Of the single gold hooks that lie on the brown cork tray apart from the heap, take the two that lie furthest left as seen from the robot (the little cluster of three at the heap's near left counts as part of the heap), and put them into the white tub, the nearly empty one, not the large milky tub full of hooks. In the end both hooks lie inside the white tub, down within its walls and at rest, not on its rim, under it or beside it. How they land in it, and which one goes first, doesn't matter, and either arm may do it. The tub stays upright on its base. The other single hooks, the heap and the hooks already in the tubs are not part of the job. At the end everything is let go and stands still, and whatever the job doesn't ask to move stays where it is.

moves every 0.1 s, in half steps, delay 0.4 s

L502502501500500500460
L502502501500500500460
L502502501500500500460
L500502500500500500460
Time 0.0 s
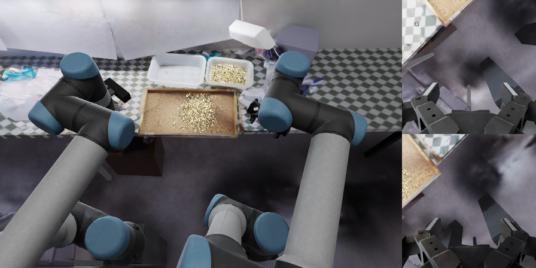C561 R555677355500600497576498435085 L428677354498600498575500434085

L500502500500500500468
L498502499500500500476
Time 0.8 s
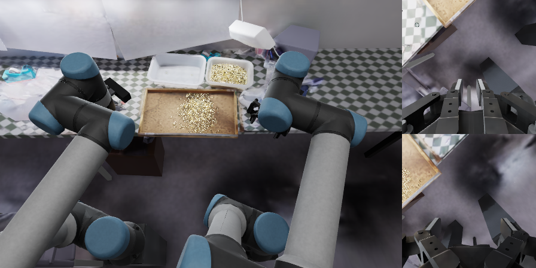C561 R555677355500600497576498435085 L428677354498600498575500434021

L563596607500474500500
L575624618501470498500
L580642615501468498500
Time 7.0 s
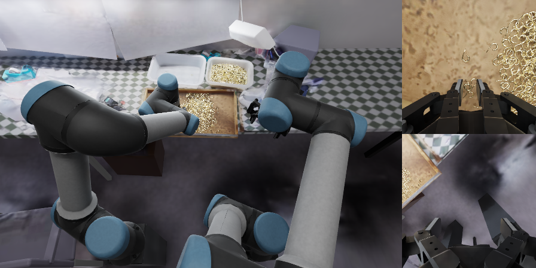C561 R555677355500600497576498435085 L470748406500600500594500534021

hold
L500500500500500500479
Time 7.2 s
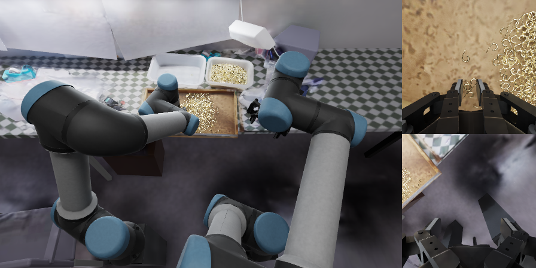C561 R555677355500600497576498435085 L470748406500600500594500534021

L500498500500500500479
L500498500500500500480
L498494496500500500491
L500496497501500498490
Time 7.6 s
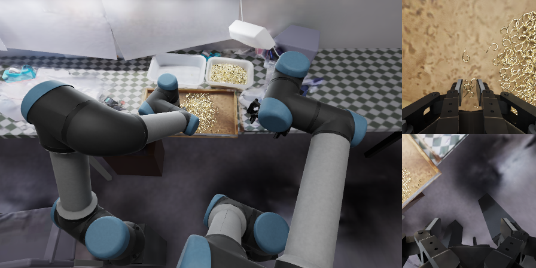C561 R555677355500600497576498435085 L470748406500600500594501534020

L500494497500500500490
hold
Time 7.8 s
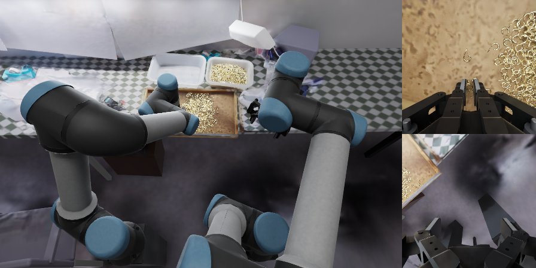C561 R555677355500600497576498435085 L469748405499600499594501534010

hold
hold
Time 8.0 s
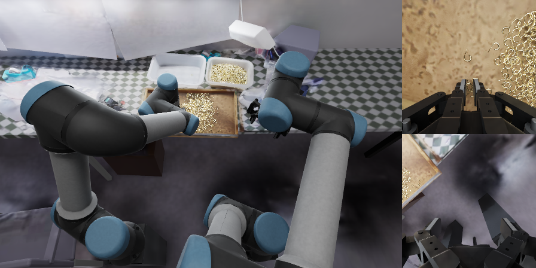C561 R555677355500600497576498435085 L469748405499600500594501534010

hold
hold
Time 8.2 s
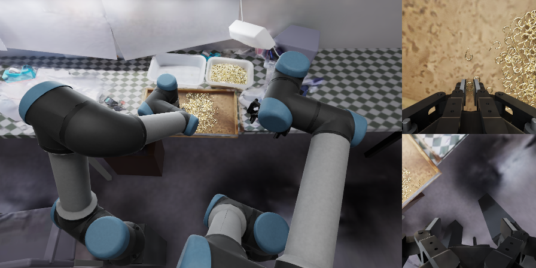C561 R555677355500600497576498435085 L469748405499600499594501534010

hold
hold
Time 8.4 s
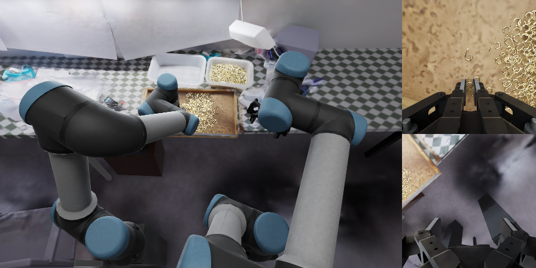C561 R555677355500600497576498435085 L469748405499600499594501534010

hold
L501486506
L501474511501500498490
L500448538501504498490
L499430563501508498490
L498422586501510498490
L497426587501510498490
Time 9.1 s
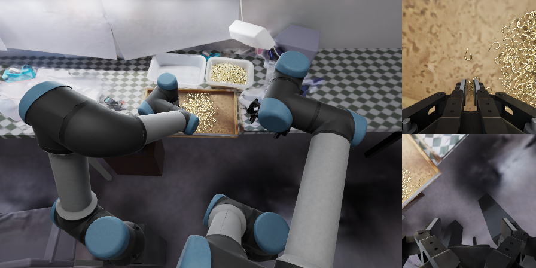C561 R555677355500600497576498435085 L469746406499600500594501534010

L497434590500510500490
L497436590500510500490
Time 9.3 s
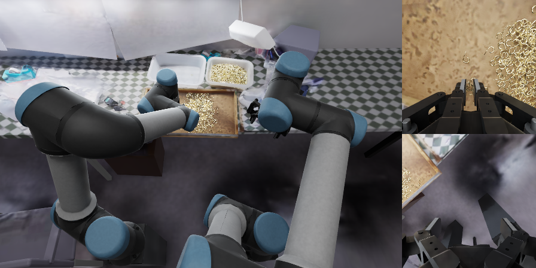C561 R555677355500600497576498435085 L469740411500600500595500532010

L498440593499510502490
L496442592500510500490
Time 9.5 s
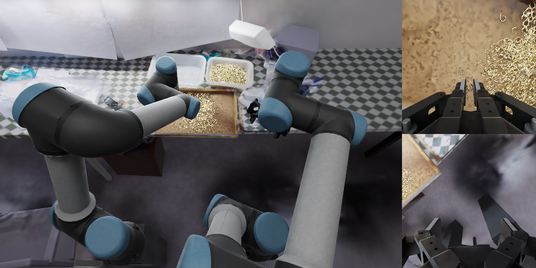C561 R555677355500600497576498435085 L469733419500600500596499529010

L497442594499510502490
L495446593500508500490
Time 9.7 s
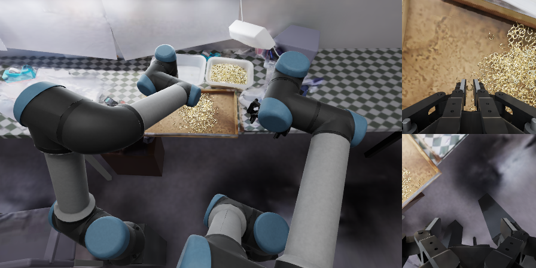C561 R555677355500600497576498435085 L469726427500600501597500526010

L496456579499508502490
L496468563500510500490
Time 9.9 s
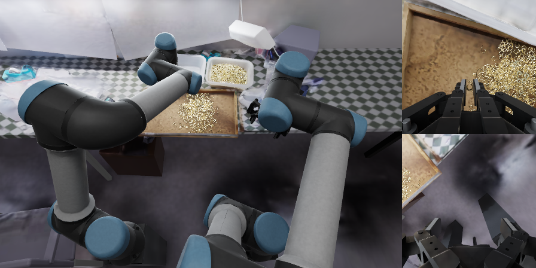C561 R555677355500600497576498435085 L470720436500600500597500522010

L497486533497508500490
L496498515
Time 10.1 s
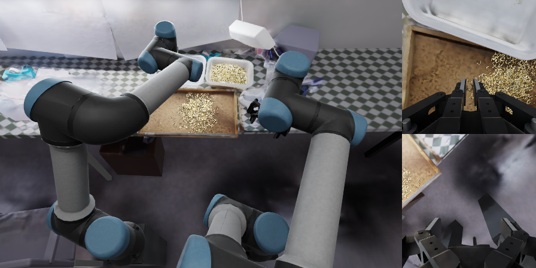C561 R555677355500600497576498435085 L470714444500600501598500519010

L496508502
L498508503
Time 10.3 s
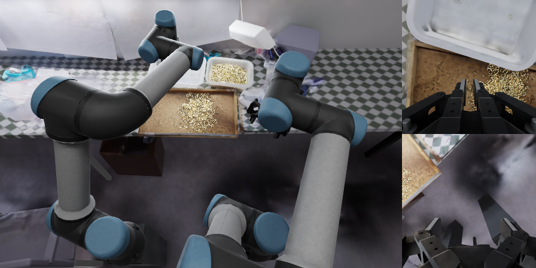C561 R555677355500600497576498435085 L469710450500600501599500517010

L498508503
L499504502
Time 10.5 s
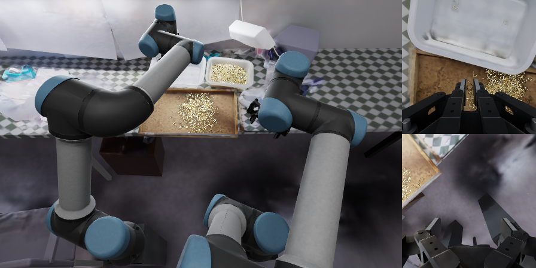C561 R555677355500600497576498435085 L469709452500600500599500515010

hold
hold
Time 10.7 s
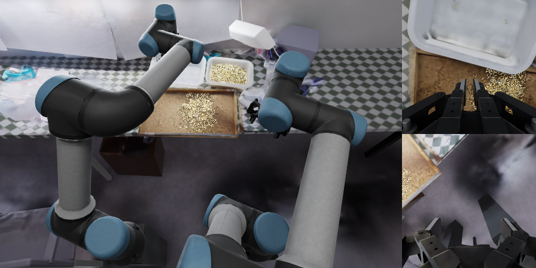C561 R555677355500600497576498435085 L469710452500600500599500515010

hold
L502518517
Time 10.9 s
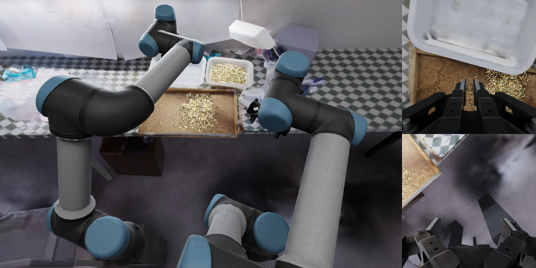C561 R555677355500600497576498435085 L469710452500600500599500515010

L507566559
L509630607
L505676629
L500682615
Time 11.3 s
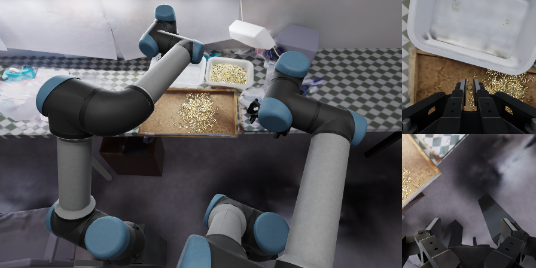C561 R555677355500600497576498435085 L469711453500600500599500515010

L496636576
L498568534
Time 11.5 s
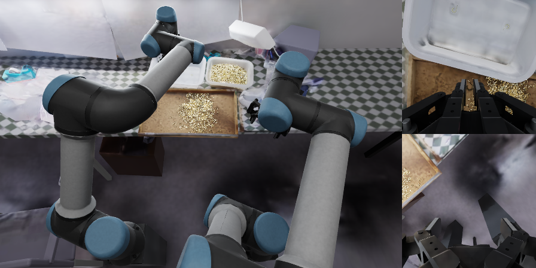C561 R555677355500600497576498435085 L470721461500600500599500515010

L499516507
hold
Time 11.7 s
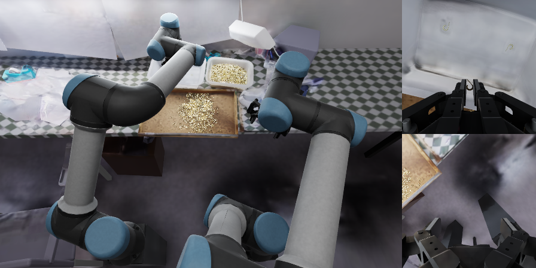C561 R555677355500600497576498435085 L470738473500600500599500515010

hold
hold
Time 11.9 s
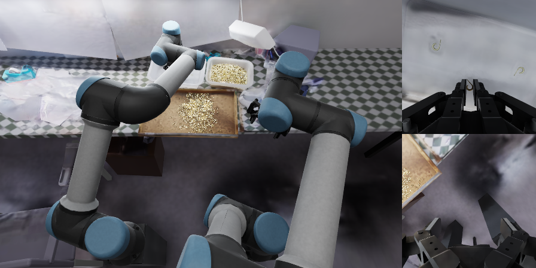C561 R555677355500600497576498435085 L470746477500600499599500515010

L502498501502498501514
L502496501502498501511
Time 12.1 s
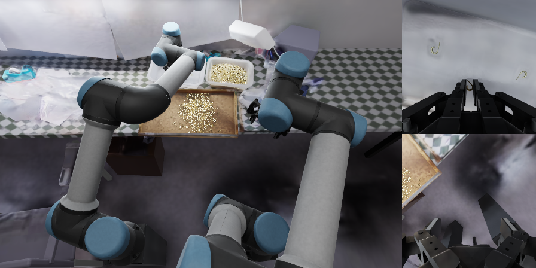C561 R555677355500600497576498435085 L470747477500600499599500515010

L500494500500500500511
L501492498
L501482498
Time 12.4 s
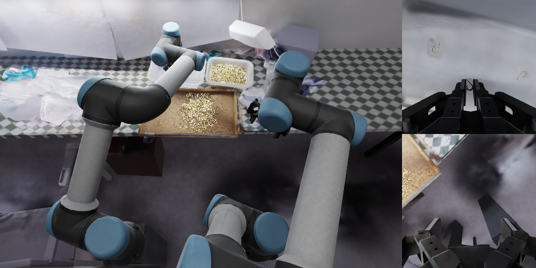C561 R555677355500600497576498435085 L470747477500600499599500515010

L500472500
L500440487502504501500
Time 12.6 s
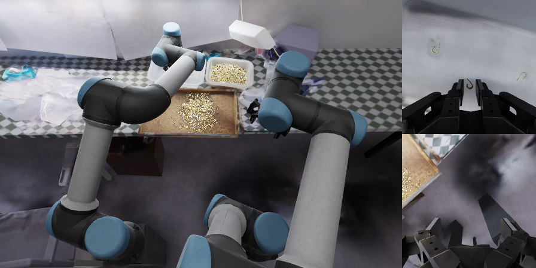C561 R555677355500600497576498435085 L470747477500600500599500516022

L499414476502510501500
L498400455502514501500
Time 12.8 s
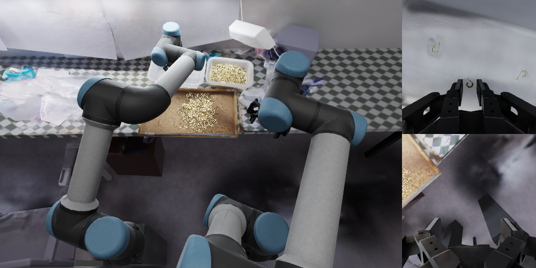C561 R555677355500600497576498435085 L470746477500600499599500515021

L496406443501516498500
L496416431501516498500
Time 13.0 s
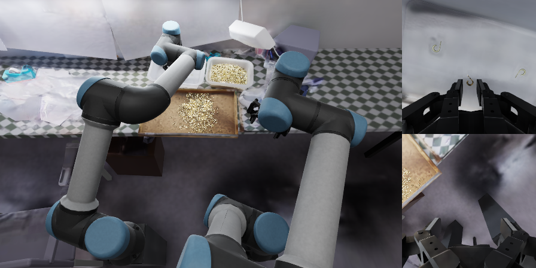C561 R555677355500600497576498435085 L470743476500600499599500515021

L494422427500516500500
L497440433502514501500
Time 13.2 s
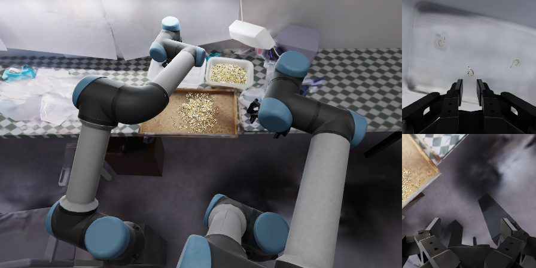C561 R555677355500600497576498435085 L469734473500600499599501510021

L498452445502514501500
L499474469500510500500
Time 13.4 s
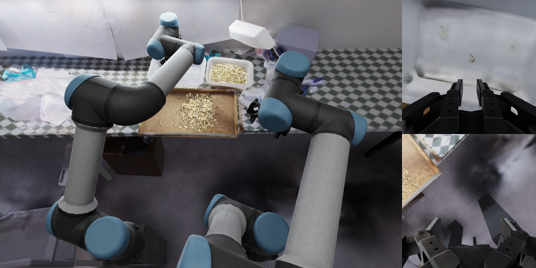C561 R555677355500600497576498435085 L469726467500600499600500505021

L500486487
hold
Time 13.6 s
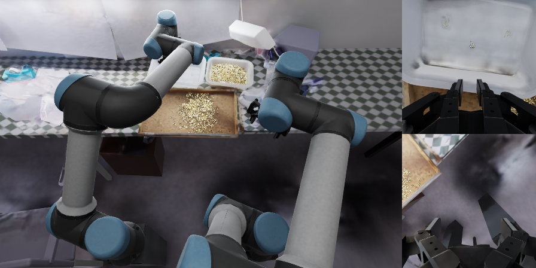C561 R555677355500600497576498435085 L468721460500600499600500500021

hold
hold
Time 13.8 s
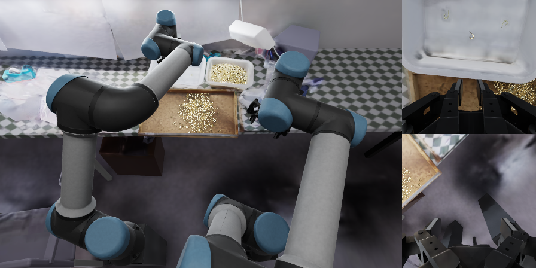C561 R555677355500600497576498435085 L468718456500600500600500496021

L502506494
L503526474
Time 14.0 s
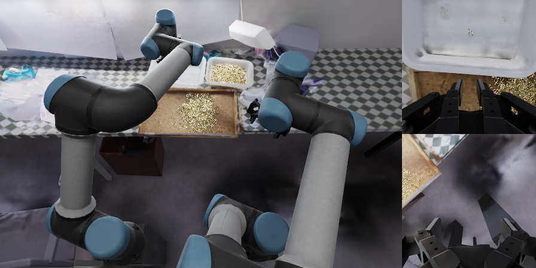C561 R555677355500600497576498435085 L468717456500600499600500496021

L505552445
L503572416
L499584392
